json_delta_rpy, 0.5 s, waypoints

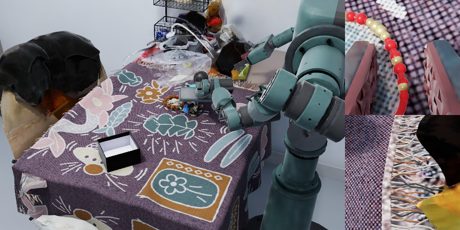R 316 -422 124, 77 -1 -63, -2 -100 -2, 86. L 437 -240 15, 33 -69 -65, -91 -41 -3, 17. Camera -2 1049 876, 32 -76 -57, -92 -39 0

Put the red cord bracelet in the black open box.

{"right": {"position": {"x": -1.3, "y": -1.8, "z": -1.1}}, "left": {"position": {"x": -0.1, "y": -1.8, "z": 0.0}, "rotation": {"roll": 0.4, "pitch": 0.1, "yaw": 0.2}, "grip": 0.18}}
